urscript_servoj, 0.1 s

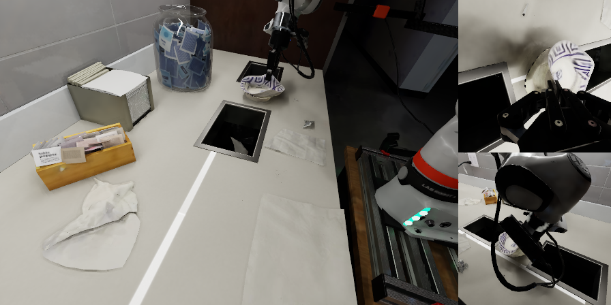R joints -40 31 -4 -96 25 105 -52, 478 -344 67, 1 49 -87, 7 87 49, 9. Camera 368 510 402, 19 -73 -66, -94 -34 10
servoj([-0.7046, 0.5339, -0.0772, -1.6760, 0.4340, 1.8277, -0.9139])
rq_move(229)

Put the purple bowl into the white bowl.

servoj([-0.7044, 0.5160, -0.0750, -1.7177, 0.4406, 1.8795, -0.9449])
rq_move(231)
